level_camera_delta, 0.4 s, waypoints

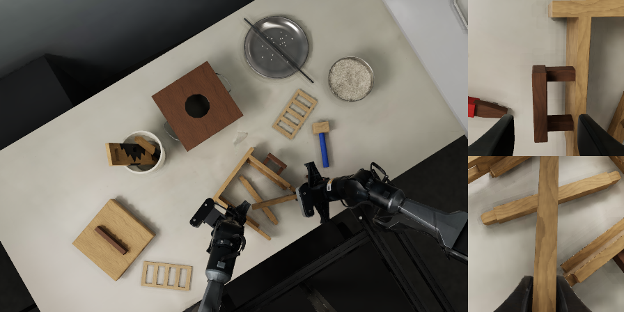R 188 1225 12, -52 85 -9, -26 -5 96, 12. L -9 1216 -66, 0 100 5, 61 -4 79, 41. Camera 1331, 0 100 10, 100 0 0

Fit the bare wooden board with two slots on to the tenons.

R499488501501501501488 L500500498500499499501
